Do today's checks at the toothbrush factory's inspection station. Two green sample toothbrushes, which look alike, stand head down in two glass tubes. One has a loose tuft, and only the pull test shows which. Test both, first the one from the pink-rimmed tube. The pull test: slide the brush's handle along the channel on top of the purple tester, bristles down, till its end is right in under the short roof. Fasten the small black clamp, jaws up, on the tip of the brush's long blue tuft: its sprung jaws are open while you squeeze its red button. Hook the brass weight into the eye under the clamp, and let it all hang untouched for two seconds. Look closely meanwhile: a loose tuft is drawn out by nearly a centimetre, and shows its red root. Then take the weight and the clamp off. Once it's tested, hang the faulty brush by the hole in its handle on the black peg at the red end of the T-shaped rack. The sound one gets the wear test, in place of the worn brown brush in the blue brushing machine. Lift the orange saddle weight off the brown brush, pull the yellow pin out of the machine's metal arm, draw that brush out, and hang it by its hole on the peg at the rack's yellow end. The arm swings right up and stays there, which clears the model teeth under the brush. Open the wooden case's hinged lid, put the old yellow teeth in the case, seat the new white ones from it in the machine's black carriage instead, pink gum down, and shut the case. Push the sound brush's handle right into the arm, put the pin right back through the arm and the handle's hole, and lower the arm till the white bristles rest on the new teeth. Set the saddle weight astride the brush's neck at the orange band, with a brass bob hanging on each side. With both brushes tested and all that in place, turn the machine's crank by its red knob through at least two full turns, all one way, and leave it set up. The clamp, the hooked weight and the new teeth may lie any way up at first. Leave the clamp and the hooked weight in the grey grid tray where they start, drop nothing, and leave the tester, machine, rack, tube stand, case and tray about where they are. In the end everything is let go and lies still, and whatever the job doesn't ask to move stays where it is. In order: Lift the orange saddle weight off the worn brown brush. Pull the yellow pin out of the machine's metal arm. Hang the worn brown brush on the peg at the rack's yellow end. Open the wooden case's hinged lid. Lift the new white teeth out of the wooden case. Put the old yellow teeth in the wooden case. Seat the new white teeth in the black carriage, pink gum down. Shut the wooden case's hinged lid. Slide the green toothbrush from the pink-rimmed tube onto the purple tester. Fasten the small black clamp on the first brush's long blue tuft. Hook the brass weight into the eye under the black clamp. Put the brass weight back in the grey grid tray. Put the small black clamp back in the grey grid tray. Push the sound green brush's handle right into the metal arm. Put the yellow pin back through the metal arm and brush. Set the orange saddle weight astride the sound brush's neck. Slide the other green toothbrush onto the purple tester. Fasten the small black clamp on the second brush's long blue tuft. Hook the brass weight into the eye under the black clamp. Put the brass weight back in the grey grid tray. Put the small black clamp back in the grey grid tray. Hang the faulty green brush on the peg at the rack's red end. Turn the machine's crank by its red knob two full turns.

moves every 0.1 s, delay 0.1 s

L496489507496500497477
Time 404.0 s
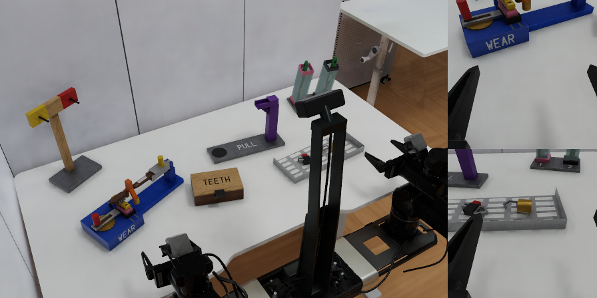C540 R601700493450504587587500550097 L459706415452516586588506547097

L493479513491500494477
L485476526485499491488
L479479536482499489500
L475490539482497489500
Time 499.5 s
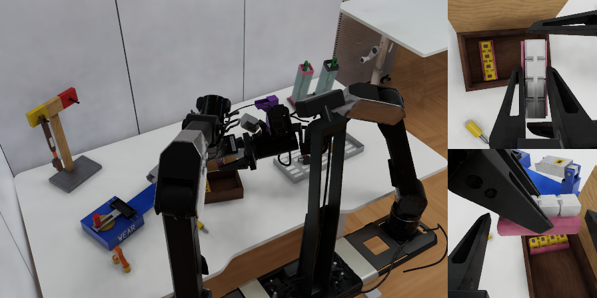C540 R491693476403524491494511599082 L491693477511581558597480510022

R516495504500501501500
R510497502
R508499501
R508499501
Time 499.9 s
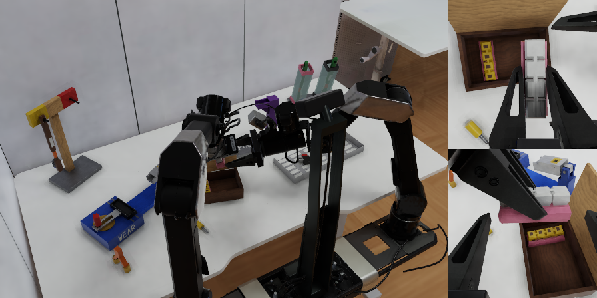C540 R495691477403523492494511599082 L491693477511581558597480510022

R509498501
R508498500
R508499500
R508499500
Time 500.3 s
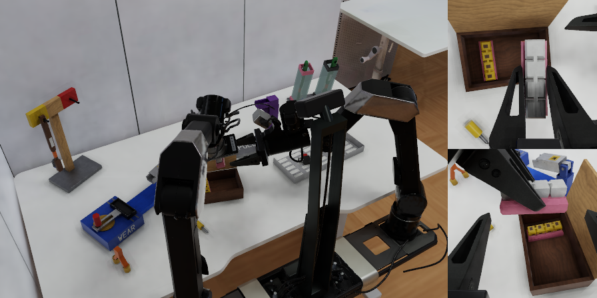C540 R498690477403523492494511599082 L491693477511581558597480510022

R506499501
R503499501
hold
hold
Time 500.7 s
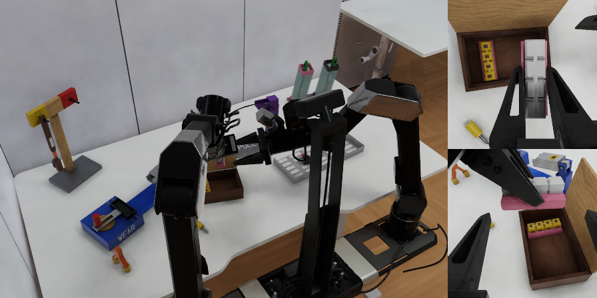C540 R500690478403523492495511599082 L491693477511581558597480510022

hold
L486502495500496502490
L472504490501491504490
L463507487500487504490
L462505486501487504490
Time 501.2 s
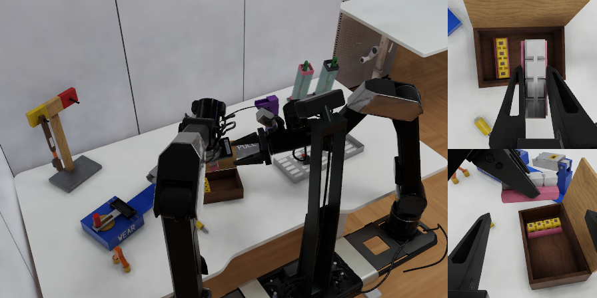C540 R500690478403523492494511599082 L484695475505581558597483517022

L464505487501488504490
L465506487501488504490
L464507487501488504490
L464507487500488504490
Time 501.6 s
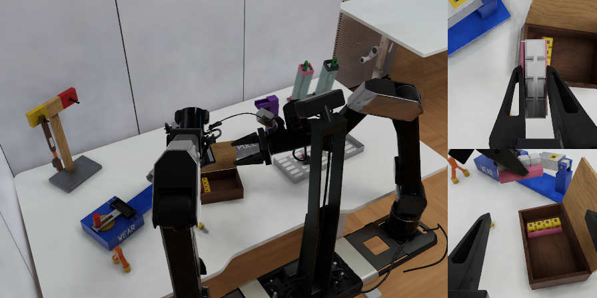C540 R500690478403523492494510599082 L469698471489581558593488534022

L464507487500488505490
L463507487501488505490
L465507487500488504490
L464507486500487504490
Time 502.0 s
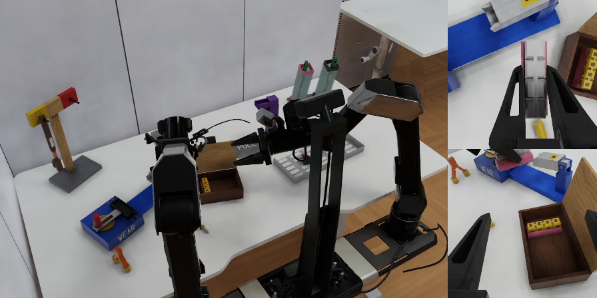C540 R500690478403523492494510599082 L455701466475580555587493549022

L464508487500487505490
L465508486500488505490
L466509486500488504490
L467509487500489504490
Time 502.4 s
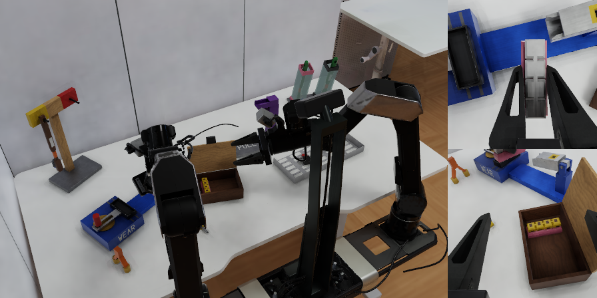C540 R500690478403523492494510599082 L444704462464577552579497561022

L471508489499490503490
L477507491499492502490
L481507493499494502490
L485506493499495502490
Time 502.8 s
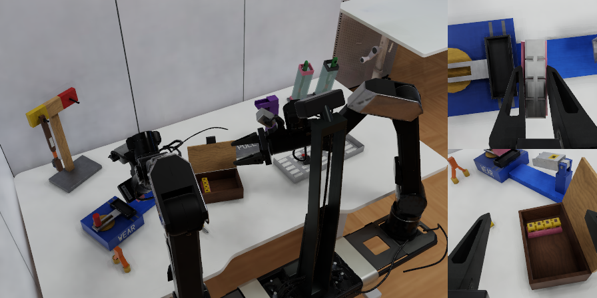C540 R500690478403523492494510599082 L433706459454575547571499570022

L487505494499495502490
L490504495499496501490
L491504496499497501490
L491504496499497501490
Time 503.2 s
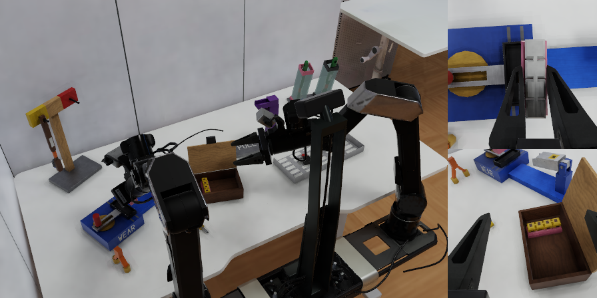C540 R500690478403523492494510599082 L429707457451574545567500574022

L492504496499497501490
L492504496499497501490
L494503497
L496502497
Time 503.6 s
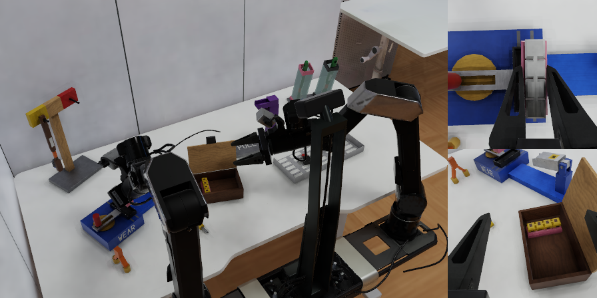C540 R500690478403523492494510599082 L426708457448574543565501576022

L498502498
L499502499
hold
hold
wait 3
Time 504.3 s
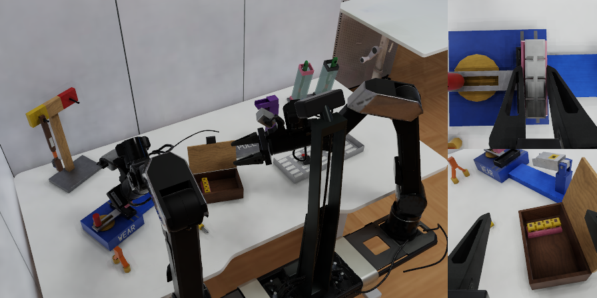C540 R500690478403523492494510599082 L426708456448574543565502576022

hold
L502502500
L504504500499500499490
L503508499
L500509498499499499490
L499509498
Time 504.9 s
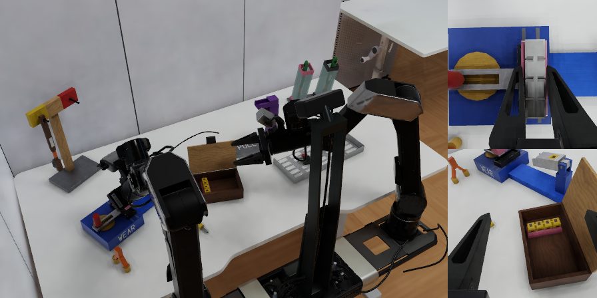C540 R500690478403523492494510599082 L426710456448575541565503576022

L499505499
hold
L500503500
L501506501
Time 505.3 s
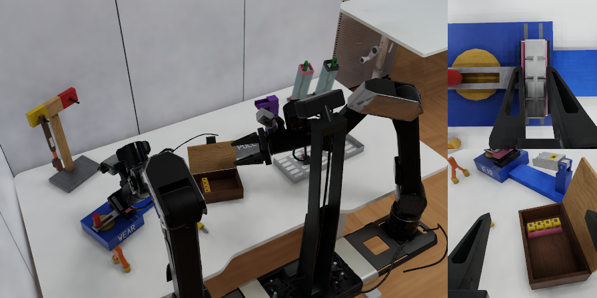C540 R500690478403523492494510599082 L426712455448575541564503577022

L501505500
L502506500
L502506502
L502506501
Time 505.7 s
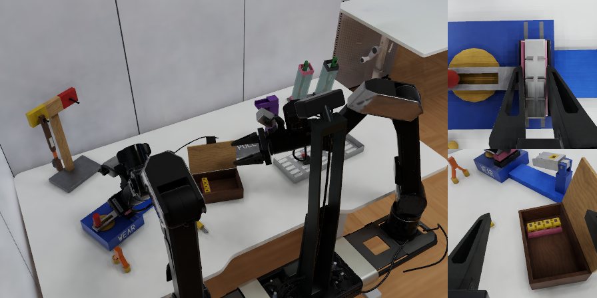C540 R500690478403523492494510599082 L425714455448575541564503577022

L501503501
hold
L501501500500500500516
L501501500500500500516
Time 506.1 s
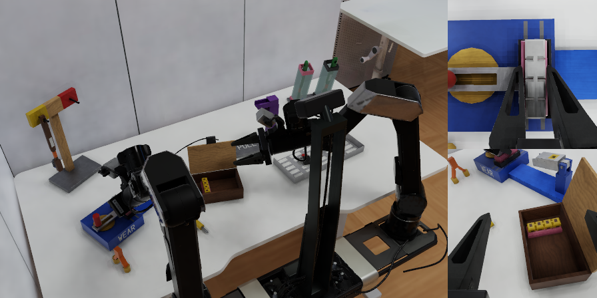C540 R500690478403523492494510599082 L425715456448575541564503577026

L502501500500500500511
hold
hold
hold
